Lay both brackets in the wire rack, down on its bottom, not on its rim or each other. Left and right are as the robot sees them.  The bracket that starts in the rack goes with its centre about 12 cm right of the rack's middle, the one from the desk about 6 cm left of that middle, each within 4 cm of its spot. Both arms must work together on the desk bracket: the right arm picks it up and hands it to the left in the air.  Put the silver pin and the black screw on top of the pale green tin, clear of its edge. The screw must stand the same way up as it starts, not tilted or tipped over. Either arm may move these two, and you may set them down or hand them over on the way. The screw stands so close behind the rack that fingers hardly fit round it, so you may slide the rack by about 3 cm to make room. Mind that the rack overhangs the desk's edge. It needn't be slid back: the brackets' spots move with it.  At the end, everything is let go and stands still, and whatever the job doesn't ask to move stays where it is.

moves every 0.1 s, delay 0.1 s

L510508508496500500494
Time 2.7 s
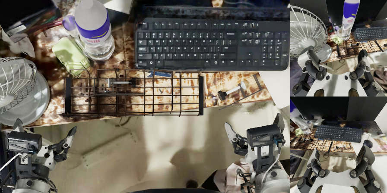C578 R564774298482528594598502519121e595746162 L442768293510524597599502490120e431745155

L520515516493501501494
L524514519494501500500
L524515520493501500493
L526517521492501501493
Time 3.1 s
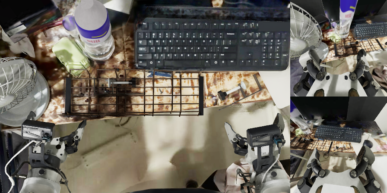C578 R564774298482528594598502519121e595746162 L449774298510534594599502489114e432750161

L524514520494501501495
L524514519494501500493
L525517520492501500494
L524515520493501500500
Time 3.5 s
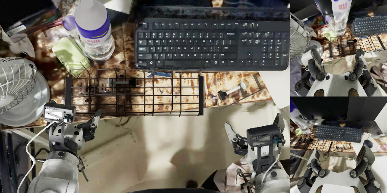C578 R564774298482528594598502519121e595746162 L460783306510546588599502487104e437758174

L524514520493501501492
L525516520492501501493
L524514520493501500495
L524515520493501501493
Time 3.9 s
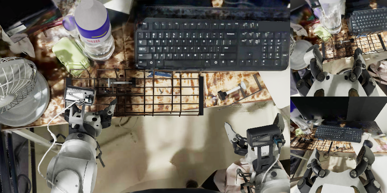C578 R564774298482528594598502519121e595746162 L468789313511554583599502486097e442762185

L525517520493501501493
L524515519493501500500
L523515519492501501487
L523515520492501501488
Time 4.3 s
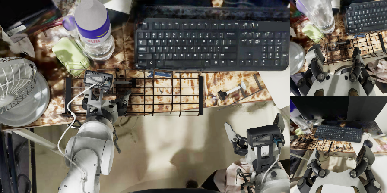C578 R564774298482528594598502519121e595746162 L478796320511563577599502485089e448764197

L523514518494501501492
L514508511496501501500
L511507509496501500500
L511507510497500500500
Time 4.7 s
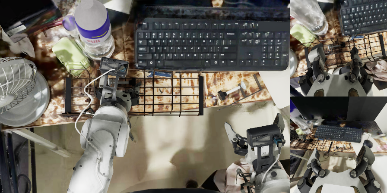C578 R564774298482528594598502519121e595746162 L485801325511570571599502483079e453764208

L511508509497500500500
L508506507497500501500e497498516
L507504506497500501500e494498515
L506503505
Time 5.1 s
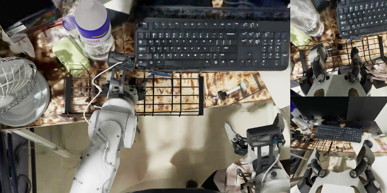C578 R564774298482528594598502519121e595746162 L489803329510573568599501483079e454763214

L505504504498501501500
L505505504
L506503505499500500500
L505503503
